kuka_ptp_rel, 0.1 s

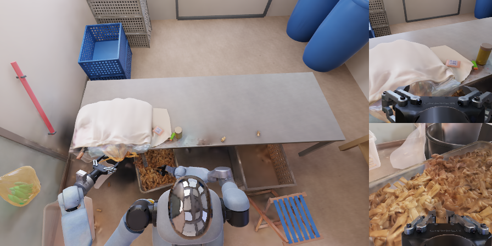R joints -28 84 -65 60 39 -6 4, 334 249 -258, 26 72 -65, 94 -34 0, 20. L joints 128 -51 -110 -123 -52 35 51, 307 445 242, 76 -32 -56, -40 -92 -1, 103. Camera 9 14 1273, 45 -2 -89, -4 -100 0

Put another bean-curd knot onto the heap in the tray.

R: PTP_REL {A1 0.13, A2 -0.34, A3 0.08, A4 0.86, A5 0.05, A6 -0.40, A7 0.19}
R: GRIP(48.8)
